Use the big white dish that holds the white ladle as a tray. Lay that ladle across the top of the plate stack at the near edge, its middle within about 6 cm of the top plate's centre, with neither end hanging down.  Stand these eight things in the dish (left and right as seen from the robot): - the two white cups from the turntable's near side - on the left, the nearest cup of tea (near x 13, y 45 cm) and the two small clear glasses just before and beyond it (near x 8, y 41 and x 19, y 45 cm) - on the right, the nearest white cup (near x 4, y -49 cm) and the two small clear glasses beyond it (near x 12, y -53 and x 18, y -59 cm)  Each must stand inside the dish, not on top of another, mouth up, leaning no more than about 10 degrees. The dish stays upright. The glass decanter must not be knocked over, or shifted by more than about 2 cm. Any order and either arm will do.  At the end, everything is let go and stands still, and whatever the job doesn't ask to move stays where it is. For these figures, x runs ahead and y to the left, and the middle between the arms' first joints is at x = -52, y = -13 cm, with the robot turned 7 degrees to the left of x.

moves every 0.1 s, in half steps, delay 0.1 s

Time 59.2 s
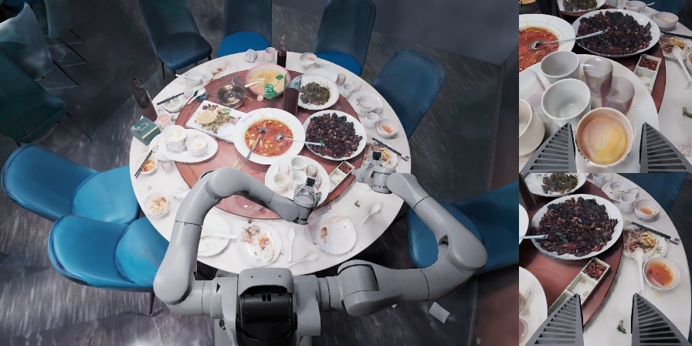C557 R613791437512579560598500481067e630712310 L556810425523574563594500466089e475687364

L497504498
L494480495
L494456491
L486416502500496500500
L473392510502494501500
L444388528504492501500
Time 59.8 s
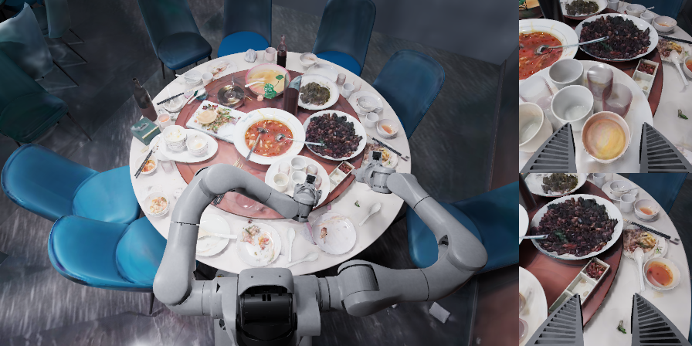C557 R613791437512579560598500481067e630712310 L555799424522574563595500467089e471680363

L421398538504492498500
L398418549504490498500
L388434553504488498500e416444482
L375456556503488500495e416458482
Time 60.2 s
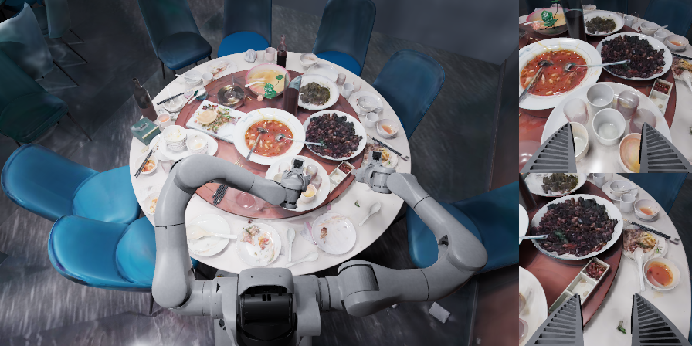C557 R613791437512579560598500481067e630712310 L538781431519573566596500473089e457667360

L375466556503490500495
L374482555506492499494
L372490554504492498500
L373500552504490498500
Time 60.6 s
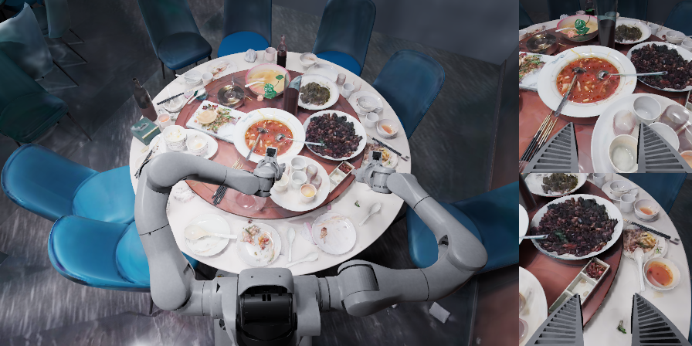C557 R613791437512579560598500481067e630712310 L512777442514571569598501480081e440662357

L373502552504490498500
L376512549501490498500
L374516548503492500500
L374520548504492498495
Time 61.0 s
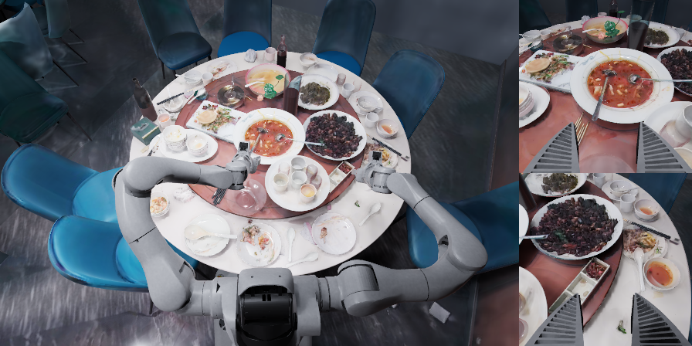C557 R613791437512579560598500481067e630712310 L486780453510570571599500486080e426663355

L375524546504492498495e424536488
L374530545503492500500e426544489
L368546539501490498500
L371546536501490498500
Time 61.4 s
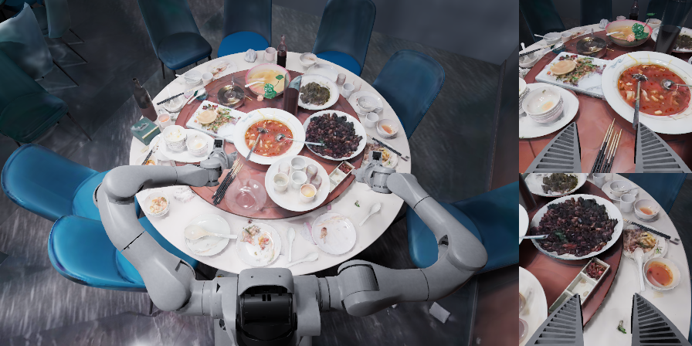C557 R613791437512579560598500481067e630712310 L460786462506567574600501491075e413670353

L372546537501490498500
L374550535501492498500e449554492
L374556531502492501500e449560492
L369566522500490500500
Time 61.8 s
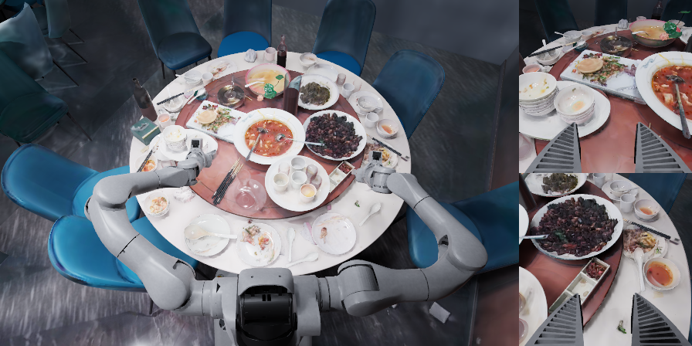C557 R613791437512579560598500481067e630712310 L435795470503566575600500496075e404679352

L372568521500492500500
L371570518500492500500
L375572516500494500500e477566500
L377576510502494501500e477574500
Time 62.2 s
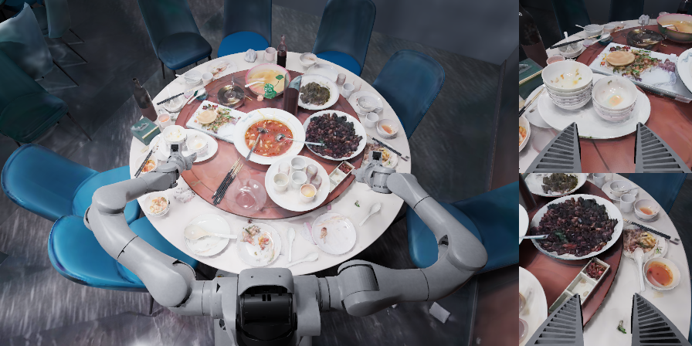C557 R613791437512579560598500481067e630712310 L411807476500565576600500501075e399690352

L371590498500492500500
L384588495500494500500
L394580495500494500500
L423564492
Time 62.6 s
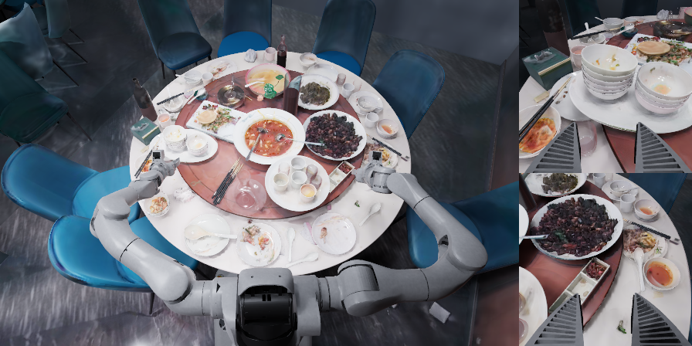C557 R613791437512579560598500481067e630712310 L387822477497564577600500504075e397703354

L446550492
L475524496
L492510497e494512495
Le492504494
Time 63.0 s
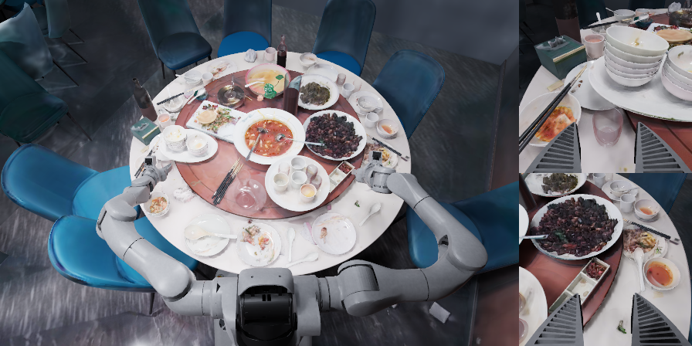C557 R613791437512579560598500481067e630712310 L378829476496564577600500505075e398711355

L495508494
L497504498
hold
hold
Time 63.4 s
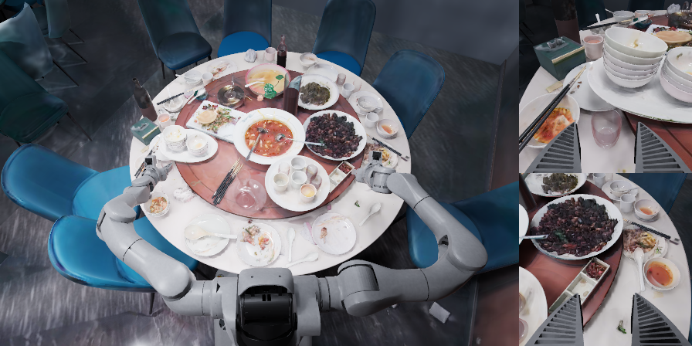C557 R613791437512579560598500481067e630712310 L378830476496564577600500506075e398712355

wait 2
L499516514
L498532529
L502548534
L504554535
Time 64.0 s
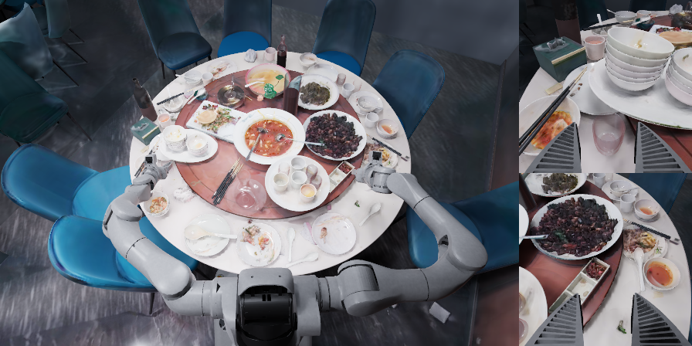C557 R613791437512579560598500481067e630712310 L377832480496564577600499506075e402717358

L505546524
L506538512
L504524508499500502495
L505516506500500500495
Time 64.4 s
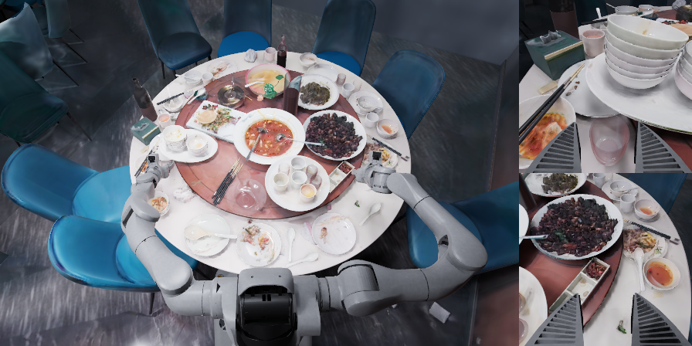C557 R613791437512579560598500481067e630712310 L376839486495564577600500506074e411728362

L505508504500500500490
L503506500500500500490
L503502500498500499490
L503500500500500500490
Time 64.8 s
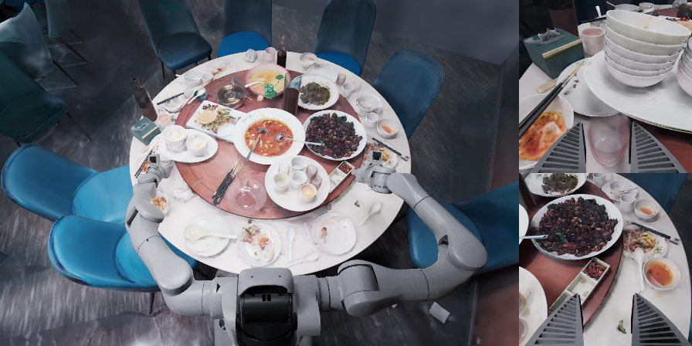C557 R613791437512579560598500481067e630712310 L377841486495564576600500506057e413731363

L503500500500500500490
L502500501501500498490
L500498500500500500495
L503500500500500500495
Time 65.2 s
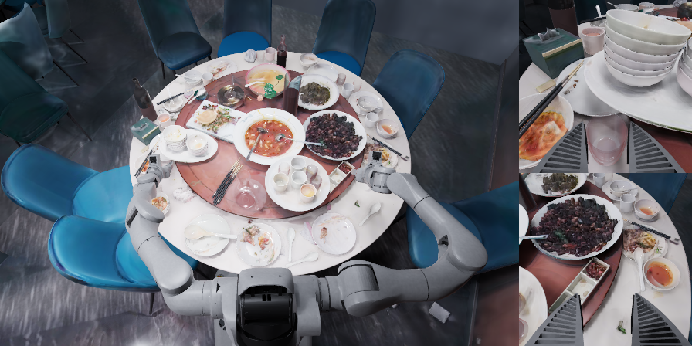C557 R613791437512579560598500481067e630712310 L377841486495564577600500506055e413730363

L500476500500500500495
L496452499500500500505
L507406498503506500500
L516374492503512500500
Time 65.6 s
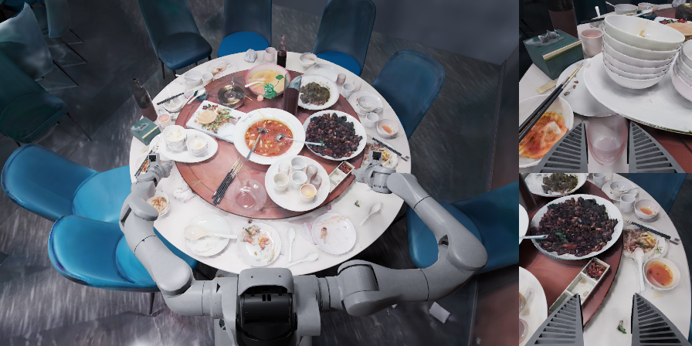C557 R613791437512579560598500481067e630712310 L378836484496565576600500505055e408723361

L542356494504514498500e422382441
L563358492504516498500e429398432
L580378483502518497500
L592388481501518498500
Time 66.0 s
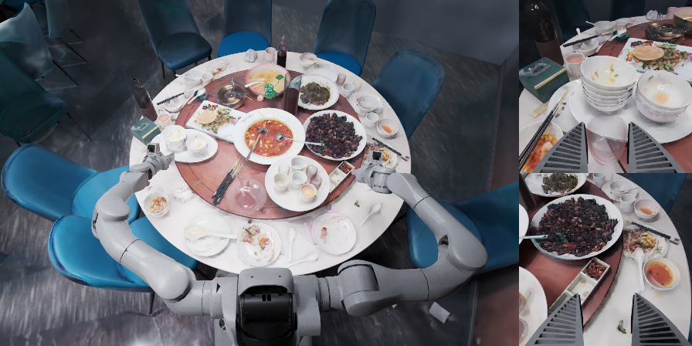C557 R613791437512579560598500481067e630712310 L388812481505565576600500493055e395702352

L606396482503518500500
L615402484503518500500
L620414480501518498500e480470460
L624422478501520498500e482478467
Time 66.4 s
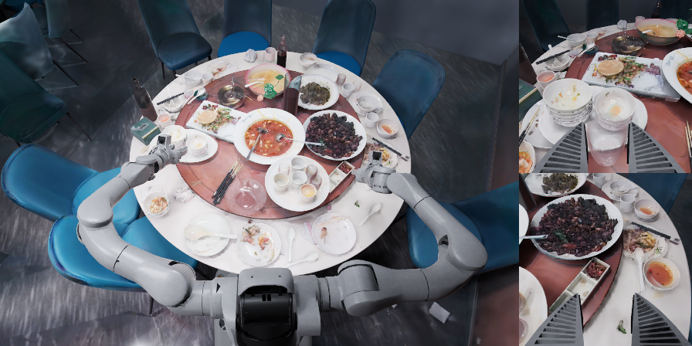C557 R613791437512579560598500481067e630712310 L410793477515564575598500480055e390690343

L621444468500520500500
L626444469500520500500
L633442472502518501500
L634448471502518501500
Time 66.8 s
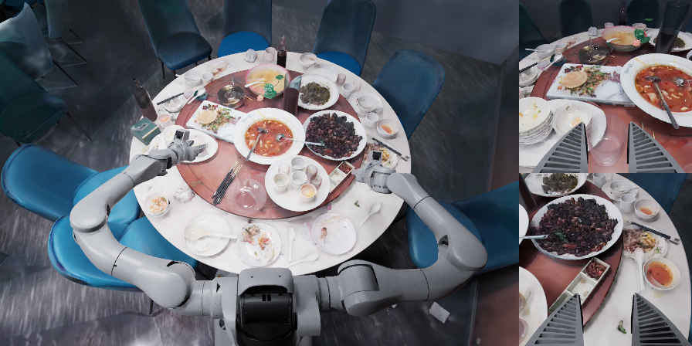C557 R613791437512579560598500481067e630712310 L435781472525565572595500467055e389685339

L638456466500520500500e507492508
L636460465500520500500e509498512
L633490452497520500500
L637490450497520500500
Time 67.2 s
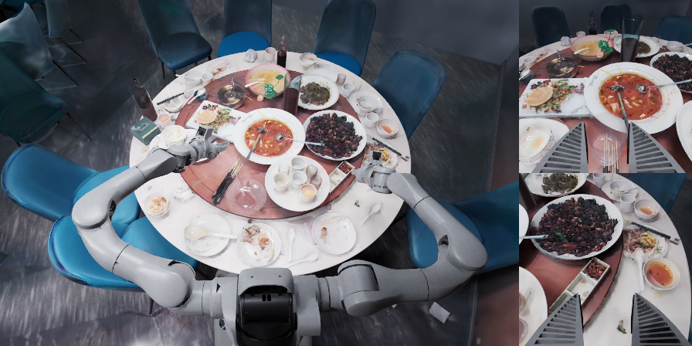C557 R613791437512579560598500481067e630712310 L462772466534564569589500455055e391682341

L640486453500520500500
L640488453501520498500e528502533
L638498446500518500500e528512536
L632518437497518500500
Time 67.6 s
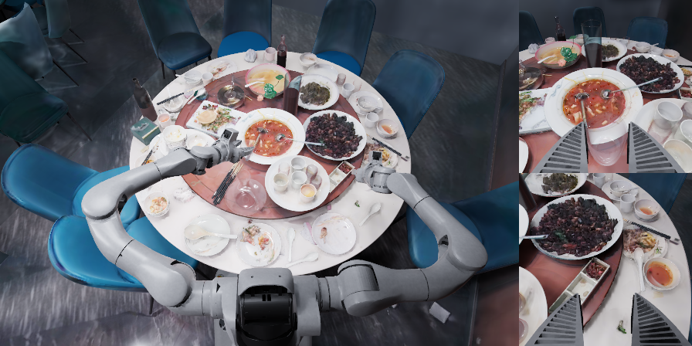C557 R613791437512579560598500481067e630712310 L490768457543563564583500444055e397681347

L631530428497518500500
L630526430500518500500
L625536424500518500500
L620544420500516500500e541542546
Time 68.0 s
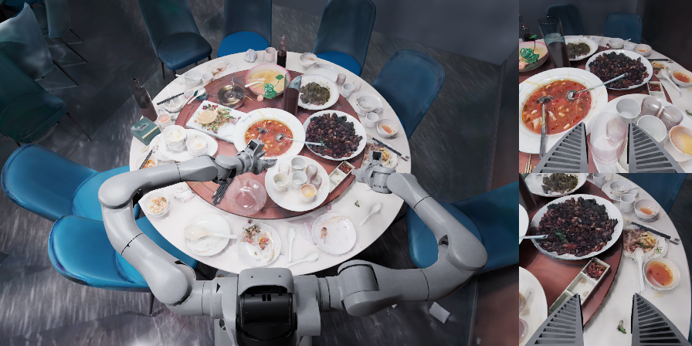C557 R613791437512579560598500481067e630712310 L515773444550564558576500434055e405683355

L604556415498514499500e533556542
L586576409496512499500
L560560430497510500500
L541542448500508500500
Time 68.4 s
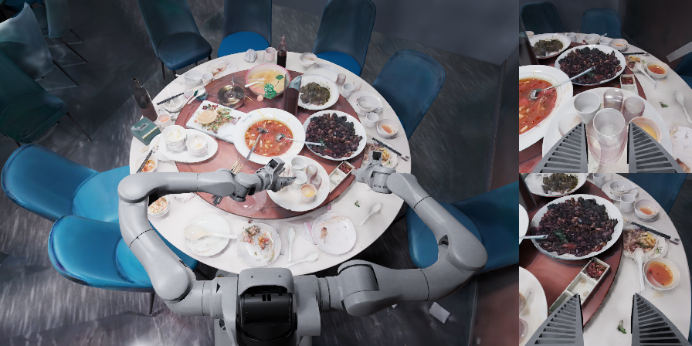C557 R613791437512579560598500481067e630712310 L534783429555564553570500428055e412690363

L519520474
L510508487
hold
hold
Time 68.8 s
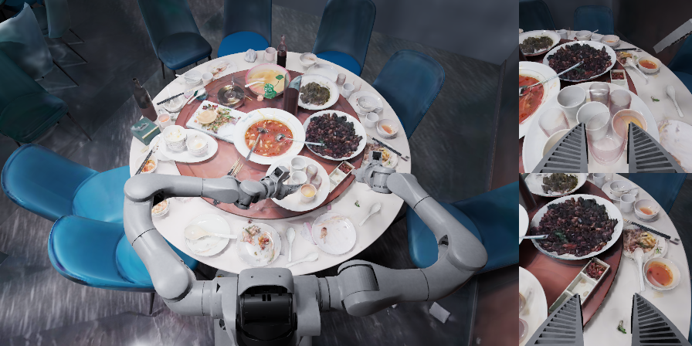C557 R613791437512579560598500481067e630712310 L538787424556564552568500426055e415694365

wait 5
L500524500
L500548500
L501572498
L501584498
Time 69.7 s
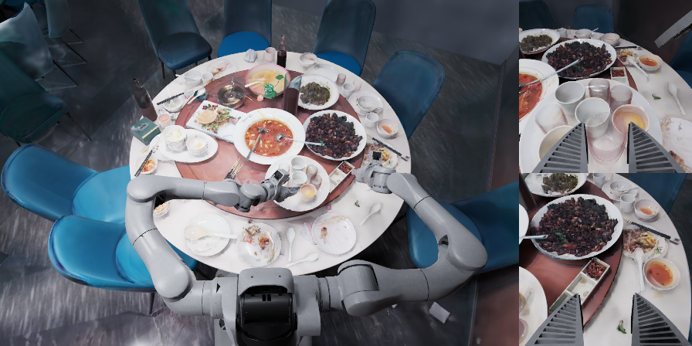C557 R613791437512579560598500481067e630712310 L538794424556564553568501426055e416698366

L502570497e506560509
L502552497e502548504
L498538496
L498526496
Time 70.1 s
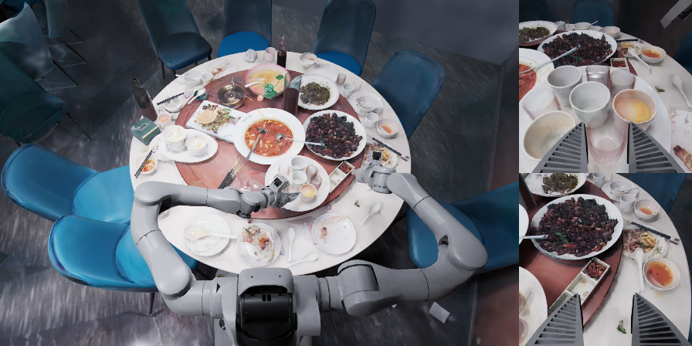C557 R613791437512579560598500481067e630712310 L538806424556564552568501426055e417707368

L502510501498500499514
L502504501498500499509
L500500500500498500505
hold
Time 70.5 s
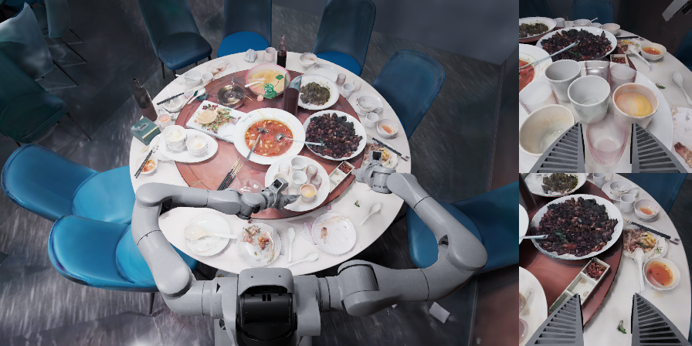C557 R613791437512579560598500481067e630712310 L538808424556564552568500427064e417708368

hold
hold
L497480498
L492460494
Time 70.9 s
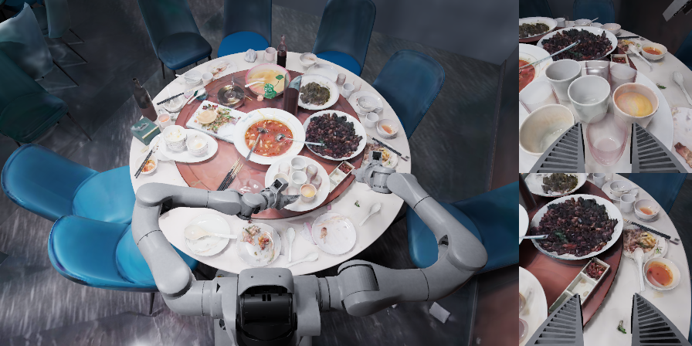C557 R613791437512579560598500481067e630712310 L538807423556564552568499427064e416707367

L484426491
L477404488
L469398482e445454464
L461404476e440462457
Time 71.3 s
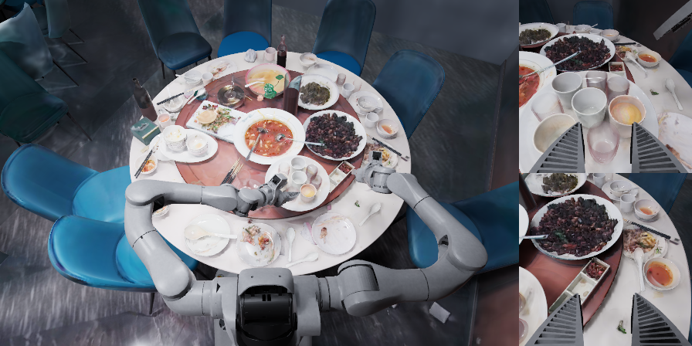C557 R613791437512579560598500481067e630712310 L536793420557564552568499427064e411700364

L457446470
L462468477
L477486488
L488494499
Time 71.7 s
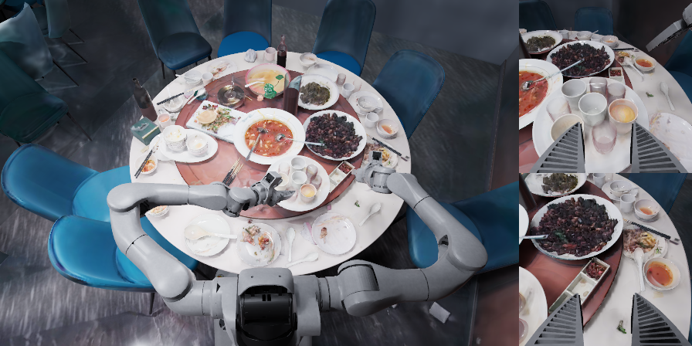C557 R613791437512579560598500481067e630712310 L529782415556564552568499427064e403696358

L494500501
hold
hold
hold
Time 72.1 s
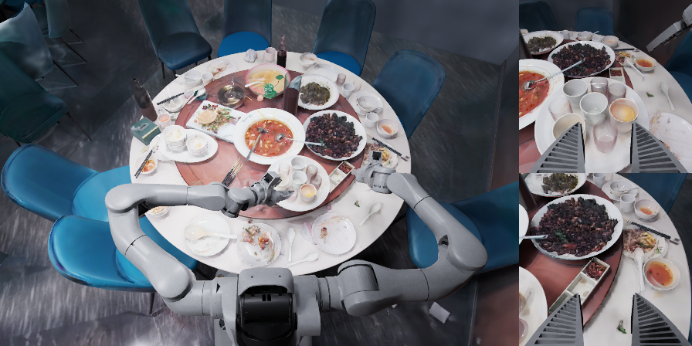C557 R613791437512579560598500481067e630712310 L529782414556564552568500427064e402695357

hold
hold
hold
hold
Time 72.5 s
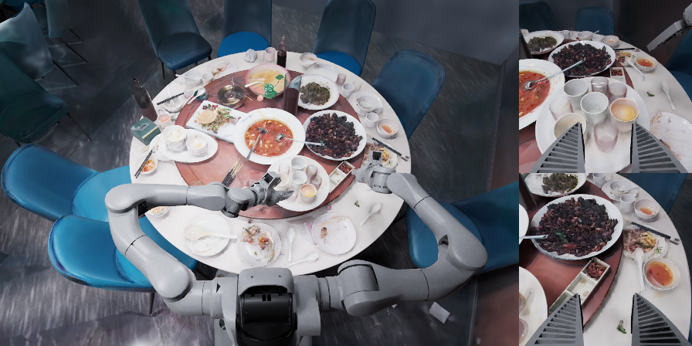C557 R613791437512579560598500481067e630712310 L528782414556564552568500427064e402695357

hold
hold
hold
hold
